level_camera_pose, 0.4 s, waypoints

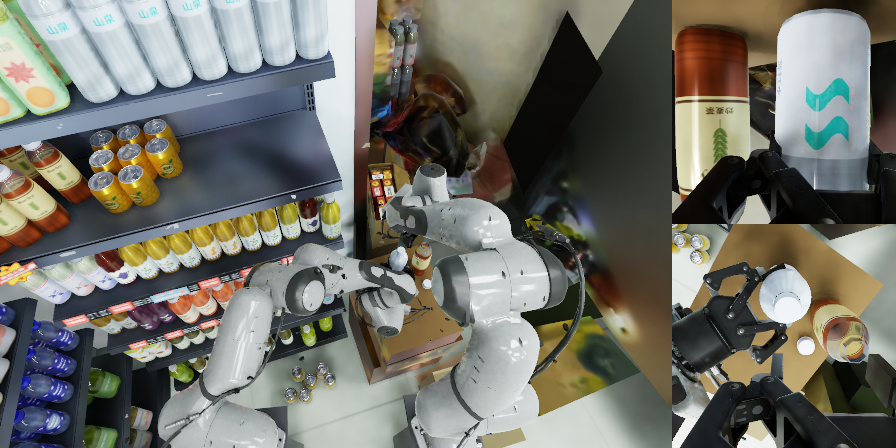R 242 1105 657, 1 100 -3, 66 2 75, 69. L 200 1280 657, 20 37 91, -97 -4 23, 60. Camera 740, -2 84 55, 100 3 0
R560776414501600497566502575069 L550820414520537591403496523060

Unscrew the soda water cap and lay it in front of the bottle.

R554787413500600499566500575068 L554818414527535590404500529021
